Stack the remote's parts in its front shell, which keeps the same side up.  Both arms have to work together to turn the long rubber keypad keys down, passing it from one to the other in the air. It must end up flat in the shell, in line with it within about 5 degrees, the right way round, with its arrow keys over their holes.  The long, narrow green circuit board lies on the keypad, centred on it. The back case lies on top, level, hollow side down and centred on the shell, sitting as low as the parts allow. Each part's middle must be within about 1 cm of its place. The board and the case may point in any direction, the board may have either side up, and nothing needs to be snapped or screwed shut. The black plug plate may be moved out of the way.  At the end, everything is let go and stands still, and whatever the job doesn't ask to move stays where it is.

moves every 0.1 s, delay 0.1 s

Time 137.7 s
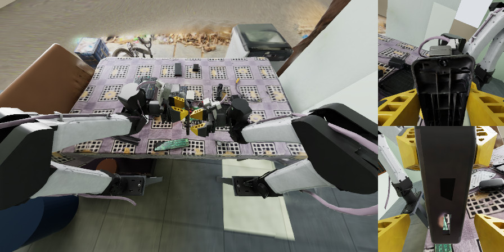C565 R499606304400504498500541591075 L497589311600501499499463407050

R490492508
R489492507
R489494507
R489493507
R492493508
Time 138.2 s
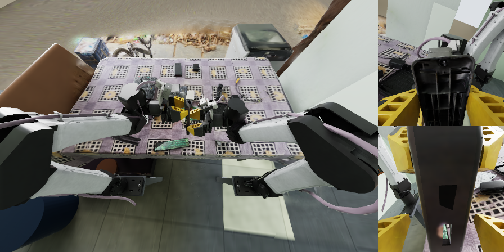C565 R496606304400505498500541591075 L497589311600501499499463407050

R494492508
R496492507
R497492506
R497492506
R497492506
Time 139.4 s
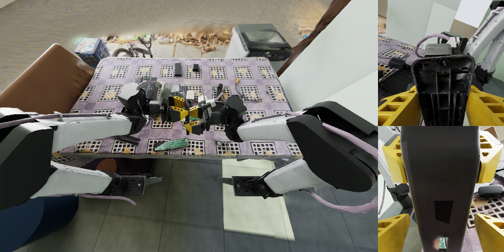C565 R494604306400504499500539592074 L497589311600501499499463407050

R500500500500500500489
R500501500500500500489
R500500500500500500489
R500500500500500500489
R500500500500500500489
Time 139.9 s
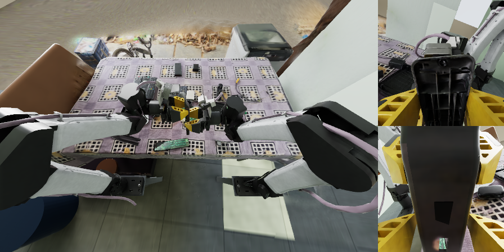C565 R494603306400504499500539592055 L497589311600501499499463407050

R500500500500500500489
R500500500500500500489
R500500499500500500489
R500500499500500500494
R500500499500500500494
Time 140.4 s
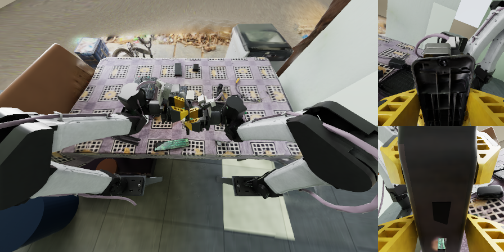C565 R494604306400504500501539592049 L497589311600501499499463407050

R500500499500499500494 L500500500500499500525
R500500499500499500504 L500500500500499500525
L500500500500500500514
hold
hold
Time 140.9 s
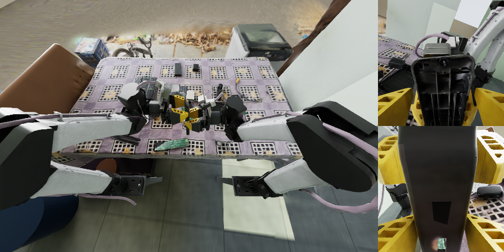C565 R494604306400504500501539592049 L497589311600501499499463407073

hold
R505500500 L495500500
R510500500 L489500500
R511501498501499497500 L475500499
R510501497501499494500 L462500498500499501500
R509494498506499496500 L465501494
R505485499512498497500 L465503491498500503500
R501486500513497495500 L462506490497498506500
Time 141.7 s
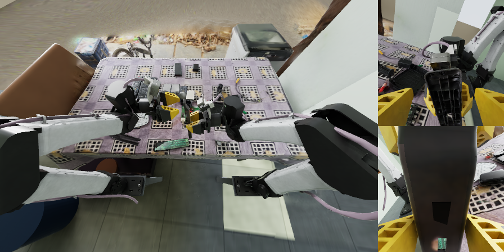C565 R496608304401514496503546589049 L486587313600502502503463407073

R498487499514497493500 L455504492499496507500
R498484501516497496500 L466499491505498505500
R496484502517497496500 L467497493509498505500
R494488500516496493500 L465495495508497506500
R492489498516495491500 L458489499512496507500
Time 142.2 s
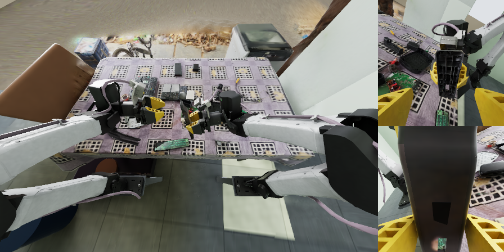C565 R495610303404528492505545589049 L470591311598515510517449416073

R493486501517496494500 L469485501517499505500
R493486502518496494500 L469486502521499505500
R494488501516496492500 L465489501517498506500
R493489500515495491500 L458491503515496507500
R494487502515496494500 L468493507517498506500
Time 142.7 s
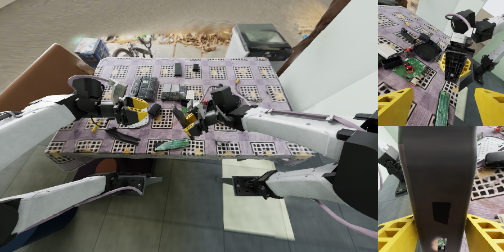C565 R493610301411544488506538592049 L454587310595524518528451418073

R493489502515496494500 L467498507516498508500
R494492500513496492500 L463499505511496510500
R492493500512495490500 L456500506509494511500
R494492503511496493500 L467501506509496510500
R493496503512496490500 L466502505507494512500
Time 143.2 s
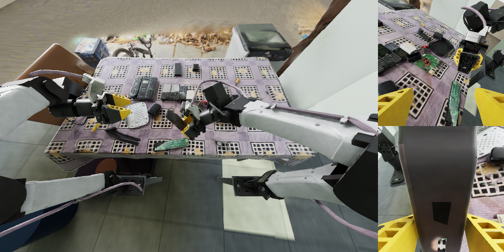C565 R490608299418556487504528596049 L440585311590533528540464416073

R492504500510495485500 L463502503503491514500
R492505500509495487500 L467501502500490511500
R491507501511495486500 L470500500498489513500
R492509500511495482500 L470497499497486515500
R490511499511493479500 L469495499497482517500
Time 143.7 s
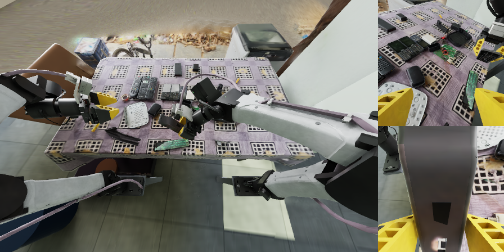C565 R487610296433573485503522598049 L427586313578548540556475421073

R489513500512493479500 L470496499496480517500
R490516502512493479500 L473499498493479516500
R491518501512493478500 L473501498491478515500
R492520501512493478500 L472503498491477515500
R492521500512493478500 L471503498492477515500
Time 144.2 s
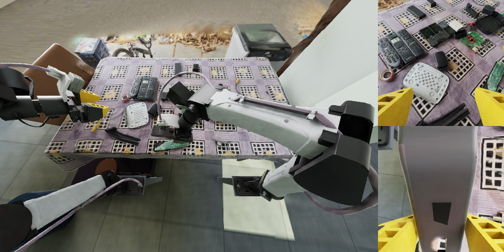C565 R482616292460591487497513599049 L416584313552565555576493436073

R492522500512493477500 L479503498494482510500
R492522501512494477500 L487504498495488504500
R493522502511494479500 L494505498495493500500
R495521503510495482500 L498505499497496499500
R497514506508497488500 L499503499498497498500
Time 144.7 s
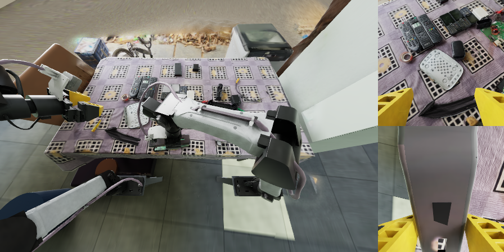C565 R478625288491599493488505599049 L411584313537572559585500447073

R499512507506499493500 L501503499498498498500
R500510507505500496500 L501503499
R500511505503501497500 L501503499
R500512503502500497500 L501502499
R499513502 L501502499
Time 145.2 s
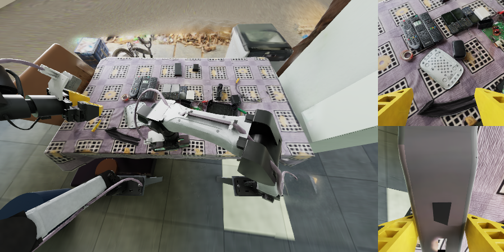C565 R478629289498600497487503599049 L410584313536572559586498449073

R499512502 L501502499
R499512501502500498500 L501502499
R502512500 L501502499
R503512500 L501502499
R503509501 L501502499
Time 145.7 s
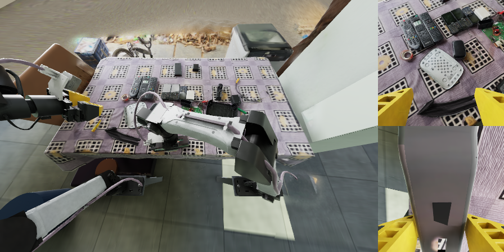C565 R477631289498600498486502599049 L410584313536572559586498449073

R503508501 L501502499
R503508501
R503508501
R504508500
R504506500
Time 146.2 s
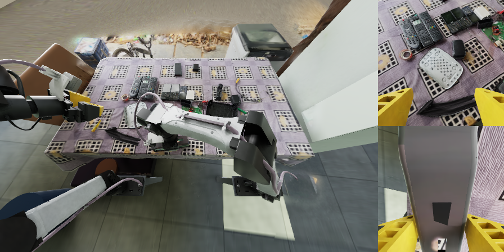C565 R477632289499600499487501599049 L410584313536572559586498449073

R502503500
hold
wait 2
R500502500
R499504499
R499508498
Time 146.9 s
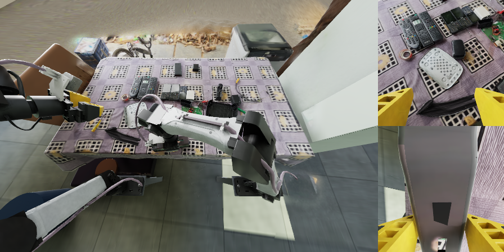C565 R477633289499600499487501599049 L410585313537572559586498449073

R499509498
R500510497500501500500
R500506497
R501506497
R500505499
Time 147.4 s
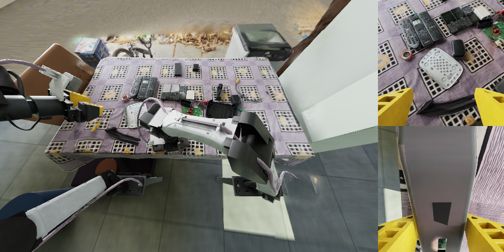C565 R477637289499600499488501599049 L410585313537572559586498449073

R500507499
R500505499
R500503499
hold
hold
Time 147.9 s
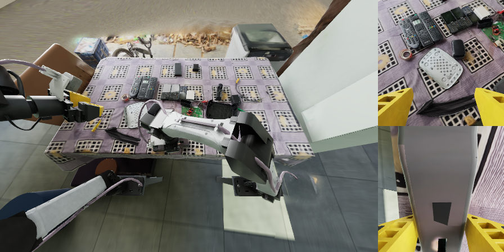C565 R477639289499600499488501599049 L411585313537572559586498449073

hold
R500500499500500500519
R500500499500500500519
R500500499500500500512
hold
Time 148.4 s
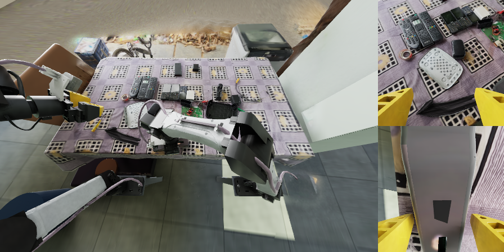C565 R477639289499600499488501599067 L411585313537572559586498449073

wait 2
R500498500
R500495500
R500490500
R499486500
R498477501
R495469502
R492461504501500504500
R492455504502500504500
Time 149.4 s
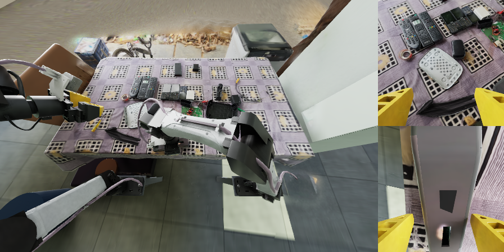C565 R479635288503600497488503599067 L411585313537572559586498449073

R491447504502500505500
R492442504502500505500
R491455504503500506500
R492472504503500506500
R496484502502500504500
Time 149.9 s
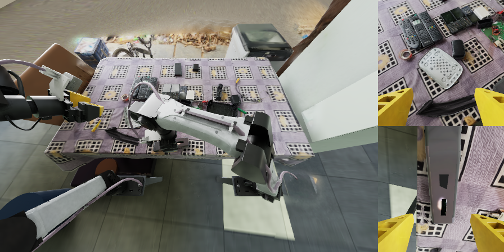C565 R477621288502600498488502599067 L411585313537572559586498449073

R497484501501500504500
R497484502501500504500
R497485502501500504500
R497485502502500503500
R498488501501500503500
R499490501
R500492501
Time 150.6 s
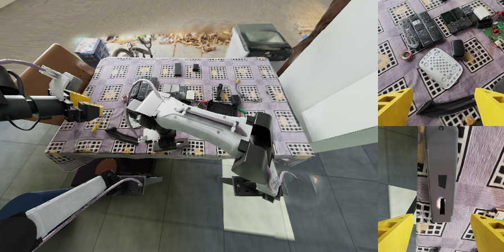C565 R477619289500600499488501599067 L411585313537572559586498449073

R500494501
R500497501
hold
hold
hold
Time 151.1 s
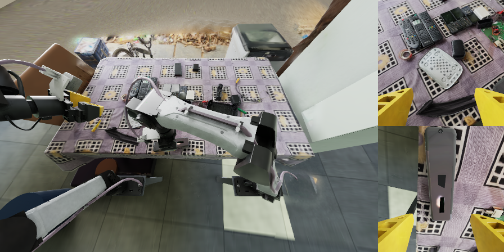C565 R476618289499600499488501599067 L411585313537572559586498449073

hold
hold
hold
hold
hold
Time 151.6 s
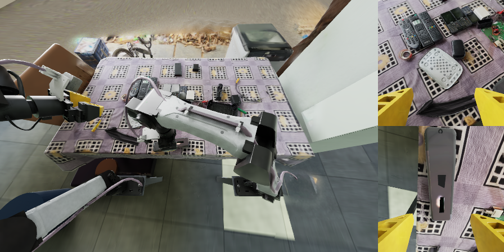C565 R476617289499600499488501599067 L411585313537572559586497449073

hold
hold
hold
hold
hold
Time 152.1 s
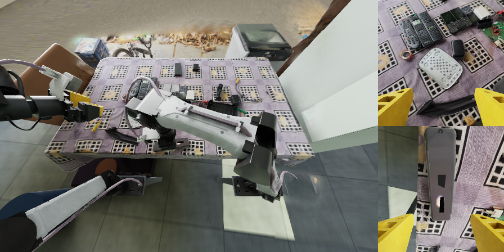C565 R476617289499600499488501599067 L411585313537572559586497449073

done
